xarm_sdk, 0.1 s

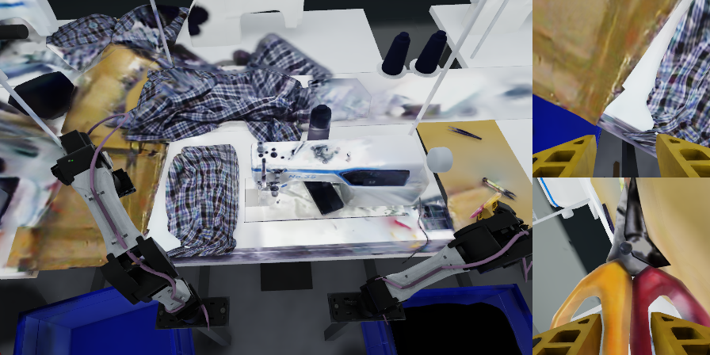R 269 -687 73, 94 -21 -27, -18 36 -91, 32. L 258 421 260, 28 17 -95, 51 -86 0, 40. Camera -174 21 976, 55 0 -84, -3 -100 -2
right.set_servo_cartesian([269.1, -687.2, 73.0, -106.5, 17.7, -107.5])
right.set_gripper_position(285)
left.set_servo_cartesian([258.2, 421.3, 259.9, -179.8, -19.0, 30.4])
left.set_gripper_position(361)

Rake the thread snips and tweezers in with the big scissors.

right.set_servo_cartesian([227.1, -674.7, 71.8, -105.8, 15.2, -107.7])
right.set_gripper_position(0)
left.set_servo_cartesian([258.2, 421.3, 260.1, -179.8, -19.1, 30.4])
left.set_gripper_position(352)
